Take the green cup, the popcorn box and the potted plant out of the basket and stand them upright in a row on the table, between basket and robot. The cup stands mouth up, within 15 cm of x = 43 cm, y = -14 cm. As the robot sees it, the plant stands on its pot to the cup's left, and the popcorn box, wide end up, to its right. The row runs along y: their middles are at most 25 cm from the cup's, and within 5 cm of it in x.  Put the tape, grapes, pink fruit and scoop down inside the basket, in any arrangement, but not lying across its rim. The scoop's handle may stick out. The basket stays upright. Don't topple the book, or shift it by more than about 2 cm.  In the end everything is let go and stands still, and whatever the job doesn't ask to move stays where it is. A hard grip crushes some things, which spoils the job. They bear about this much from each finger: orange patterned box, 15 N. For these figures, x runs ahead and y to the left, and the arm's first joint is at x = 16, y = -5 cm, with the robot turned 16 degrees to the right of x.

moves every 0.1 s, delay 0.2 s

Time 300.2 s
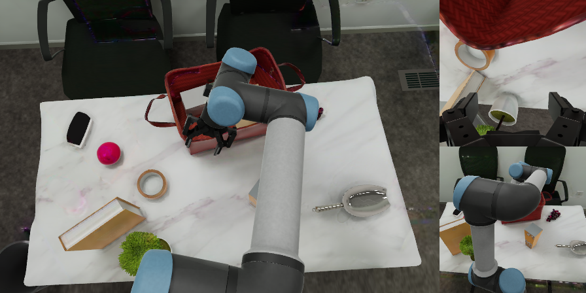C574 R489725315468583454595526480077

R554501595515484503500
R552516594515483504500
R550528593516482505500
R546540590516481506500
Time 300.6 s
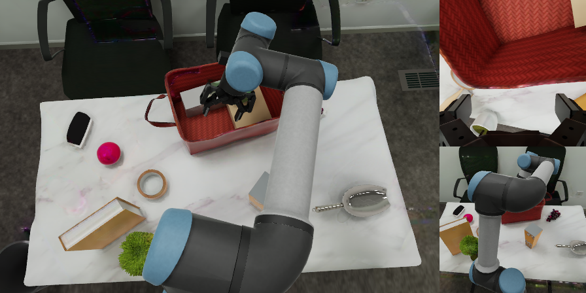C574 R503722338471588462595529496084

R543550587516480507500
R538551578515482507500
R533550570513483507500
R526541555510487505500
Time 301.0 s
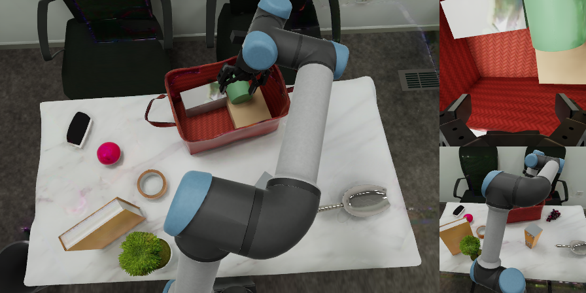C574 R514730359473591469593533515084

R519532542508490504500
R512522527505493503500
R507514516503496502500
R503508509
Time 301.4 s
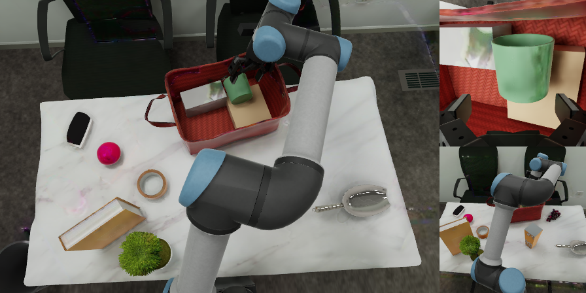C574 R521740374472592474589535529084

R501505504
R500503502
R500503501
R500502501
